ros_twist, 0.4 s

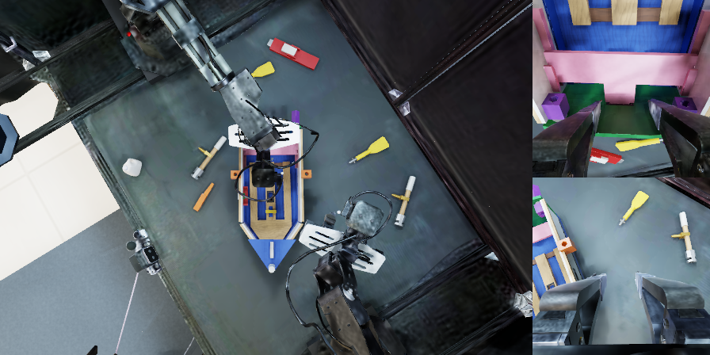R 117 -154 173, 47 32 -82, 57 -82 1, 31. L 93 99 74, 15 10 -98, -86 50 -8, 46. Camera -4 -55 863, 5 8 -100, 85 -52 0

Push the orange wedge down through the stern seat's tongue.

right_twist: {linear: {x: -0.095, y: 0.064, z: -0.008}, angular: {x: -0.03, y: 0.05, z: -0.04}}
right_gripper: {position: 0.032}
left_twist: {linear: {x: -0.049, y: 0.014, z: 0.073}, angular: {x: -0.18, y: 0.13, z: 0.01}}
left_gripper: {position: 0.046}
